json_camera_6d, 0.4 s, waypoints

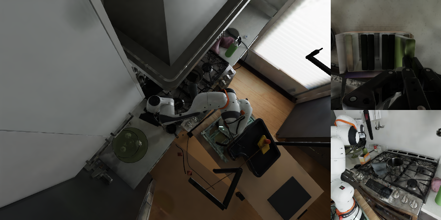R -114 39 1316, -14 27 95, -91 -42 -1, 7. Camera 1503, 0 -18 -98
{"arm": {"position": [-0.114, 0.039, 1.316], "rotation": [-0.396, 0.866, -0.304, -0.908, -0.419, -0.012], "gripper": 0.007}}

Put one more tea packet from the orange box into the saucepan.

{"arm": {"position": [-0.109, 0.031, 1.268], "rotation": [-0.384, 0.869, -0.312, -0.913, -0.407, -0.010], "gripper": 0.007}}
